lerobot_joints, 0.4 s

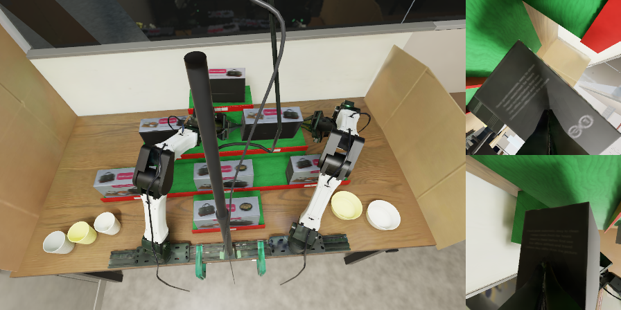R joints -28 128 107 -63 -65 88, 468 -334 172, 47 77 -42, -88 47 -12, 0. L joints -23 117 86 3 47 -100, 458 -72 202, 27 -90 -34, 60 -12 79, 0. Camera -188 -26 972, 54 -1 -84, -6 -100 -3
{"right_j1.pos": -28.5, "right_j2.pos": 127.9, "right_j3.pos": 107.4, "right_j4.pos": -62.9, "right_j5.pos": -64.9, "right_j6.pos": 87.9, "right_grip.pos": 0, "left_j1.pos": -23.0, "left_j2.pos": 116.6, "left_j3.pos": 85.5, "left_j4.pos": 2.7, "left_j5.pos": 46.9, "left_j6.pos": -100.0, "left_grip.pos": 0}

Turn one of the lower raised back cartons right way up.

{"right_j1.pos": -27.1, "right_j2.pos": 125.4, "right_j3.pos": 106.7, "right_j4.pos": -72.3, "right_j5.pos": -72.0, "right_j6.pos": 72.7, "right_grip.pos": 0, "left_j1.pos": -24.2, "left_j2.pos": 112.8, "left_j3.pos": 80.5, "left_j4.pos": 7.8, "left_j5.pos": 54.1, "left_j6.pos": -95.2, "left_grip.pos": 0}
